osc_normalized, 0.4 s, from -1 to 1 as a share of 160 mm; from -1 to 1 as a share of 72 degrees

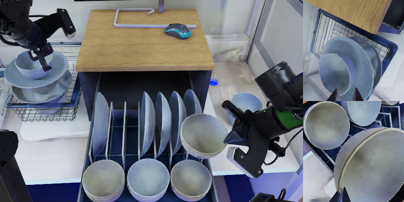R 107 -191 254, 28 47 -84, 39 74 55, 2. L 361 252 340, 62 -5 -78, -73 -39 -56, 18. Camera -255 10 741, 71 -5 -70, -6 -100 1

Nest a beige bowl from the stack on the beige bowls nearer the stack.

[-0.149, 0.100, -0.430, -0.037, 0.044, -0.035, 1.00, 0.134, 0.423, -0.215, 0.166, 0.078, -0.126, 0.57]
